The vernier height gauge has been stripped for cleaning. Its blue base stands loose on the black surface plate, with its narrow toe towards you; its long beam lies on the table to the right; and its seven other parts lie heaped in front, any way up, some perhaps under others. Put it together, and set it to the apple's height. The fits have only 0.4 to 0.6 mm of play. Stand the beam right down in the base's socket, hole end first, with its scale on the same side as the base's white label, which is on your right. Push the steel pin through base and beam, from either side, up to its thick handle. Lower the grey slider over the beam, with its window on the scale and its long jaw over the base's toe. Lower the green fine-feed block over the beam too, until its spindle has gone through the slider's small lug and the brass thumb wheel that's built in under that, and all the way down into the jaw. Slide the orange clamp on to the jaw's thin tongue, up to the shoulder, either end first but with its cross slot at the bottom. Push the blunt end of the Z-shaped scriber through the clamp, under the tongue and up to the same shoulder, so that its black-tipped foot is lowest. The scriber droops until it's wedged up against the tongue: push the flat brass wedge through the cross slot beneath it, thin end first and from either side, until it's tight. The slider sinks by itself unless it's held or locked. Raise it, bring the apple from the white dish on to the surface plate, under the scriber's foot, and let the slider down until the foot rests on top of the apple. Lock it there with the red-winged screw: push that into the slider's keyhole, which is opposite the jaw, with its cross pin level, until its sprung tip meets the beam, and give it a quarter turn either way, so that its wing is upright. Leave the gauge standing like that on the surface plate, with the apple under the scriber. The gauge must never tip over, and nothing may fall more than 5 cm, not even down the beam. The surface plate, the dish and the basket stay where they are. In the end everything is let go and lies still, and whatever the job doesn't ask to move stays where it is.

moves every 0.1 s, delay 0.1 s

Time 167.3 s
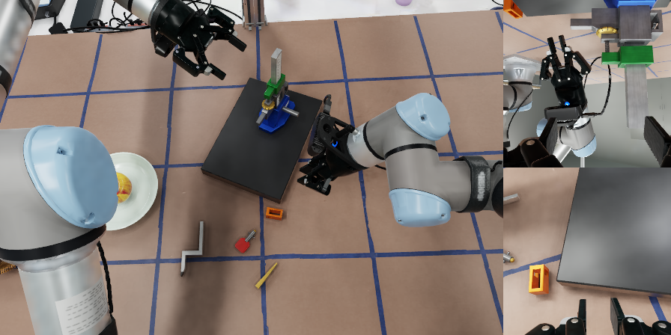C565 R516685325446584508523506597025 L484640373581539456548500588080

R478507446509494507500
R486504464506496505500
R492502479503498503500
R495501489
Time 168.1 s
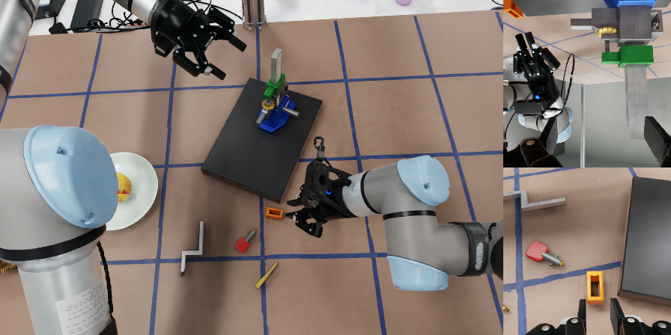C565 R510687312440579511518500598025 L484640373581539456548500588080

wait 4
R497505501500500500507
R494510502500499500507
R490515502500499500507
R491514502500499500507
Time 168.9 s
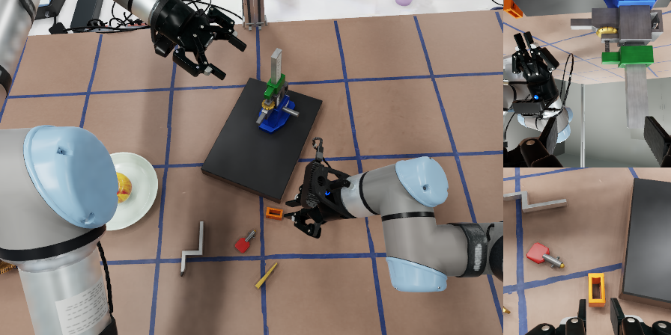C565 R509687311440579511518500598028 L484640373581539456548500588080

R490515503
R489516503
R488518503
R487519504
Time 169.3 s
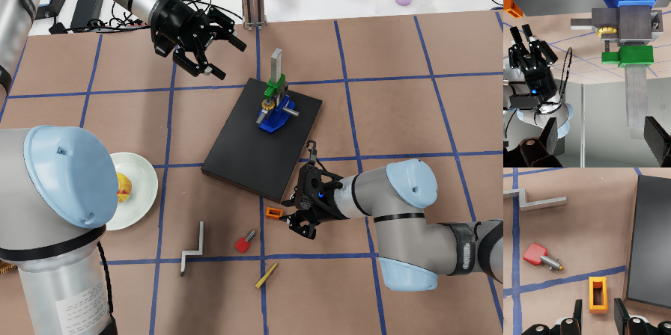C565 R507691312440579511517500598033 L484640373581539456548500588080

R487519504
R489517503
R491513502
R494510502
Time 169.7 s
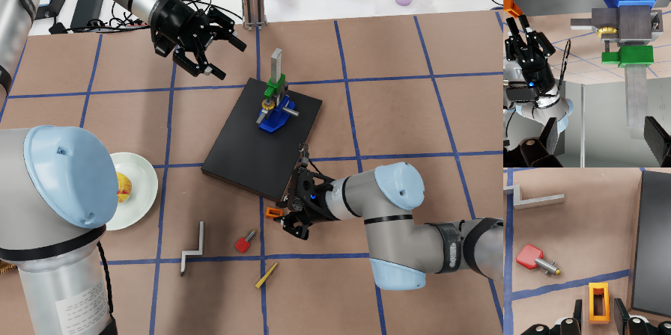C565 R504695312440579511517500598033 L484640373581539456548500588080

R495507502
R496506502
R497506501
R497505501
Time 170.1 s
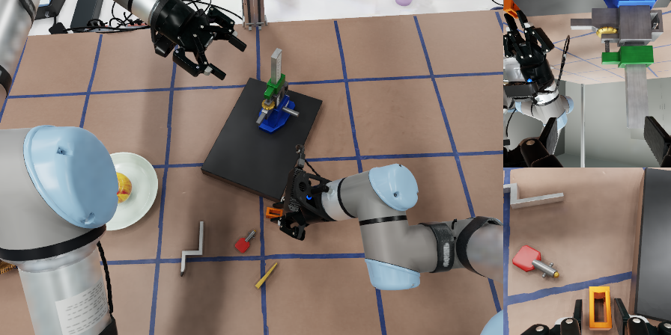C565 R502697313440579511517500598033 L484640373581539456548500588080

R498504501
R499503501
R500502501500500499468
R500502501500500499468
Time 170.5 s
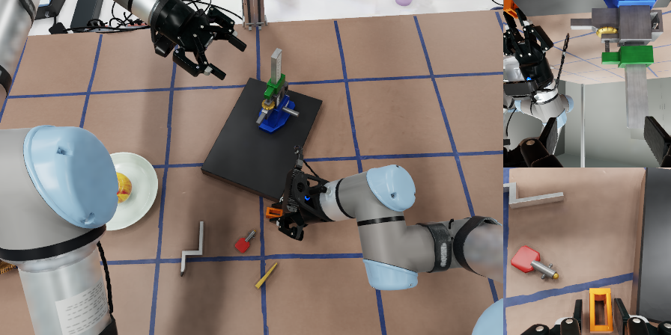C565 R502697313440579511517500598033 L484640373581539456548500588080

R500501501500500499468
hold
R500501500500500500480
R501501500500500500480
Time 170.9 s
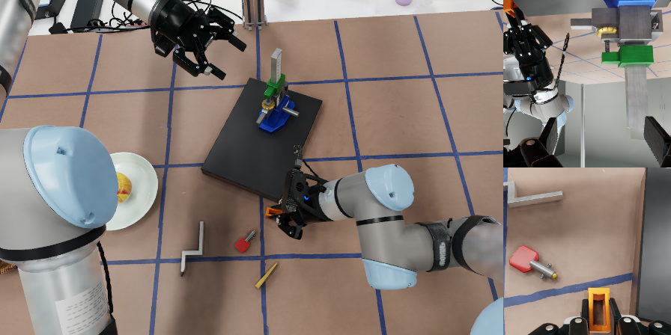C565 R502698313440579511517500598021 L484640373581539456548500588080

R501501500500500500480
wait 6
R501500499
hold
R501494499
R501488499
R501483499
R500477500
R500475501
R500474500
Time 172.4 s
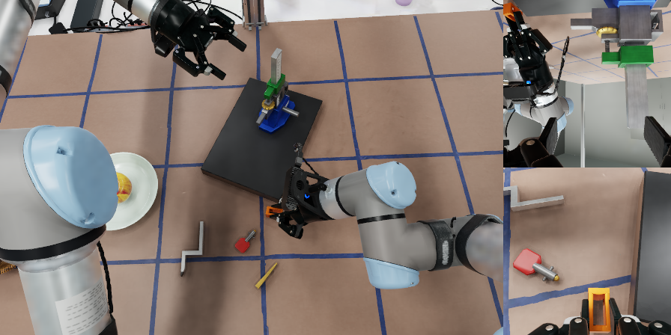C565 R502695313440580510517500598021 L484640373581539456548500588080

R500478500
R500483500
R500489500
R500493500
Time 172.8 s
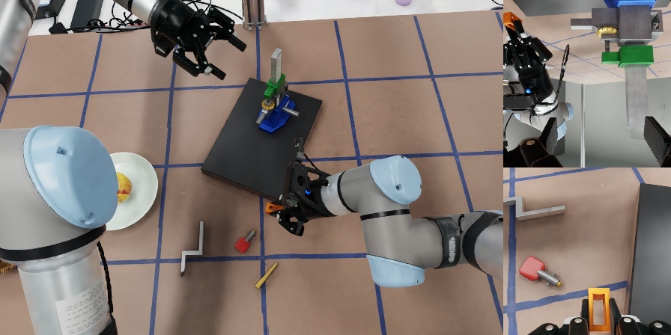C565 R502689313440580510517500598021 L484640373581539456548500588080

R500496500
R500497500
R500498500
hold
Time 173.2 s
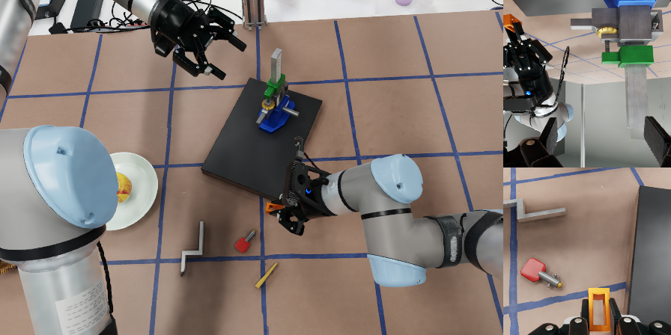C565 R502689313440580510517500598021 L484640373581539456548500588080

hold
hold
hold
hold
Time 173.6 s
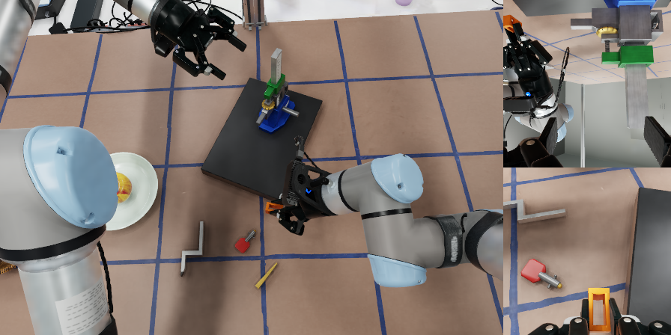C565 R502688313440579511517500599021 L484640373581539456548500588080

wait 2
R501498504502498497490
R503488513506492489490
R505473523511485479490
R507453531516479470490
R508439532518476466490
R507439527517479470490
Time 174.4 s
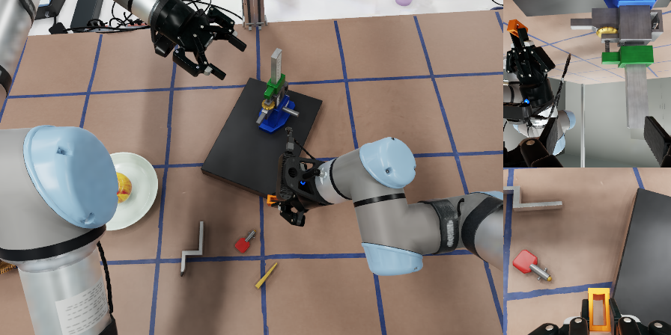C565 R503683318451586512506490599021 L484640373581539456548500588080

R505452518512485478490
R503467511508490486490
R501481505504495493490
R500490503502497496490
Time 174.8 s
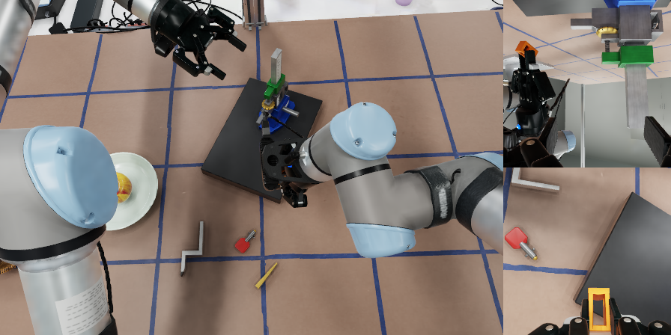C565 R504672323467593516489480597021 L484640373581539456548500588080

R500495501
R500497501
hold
hold
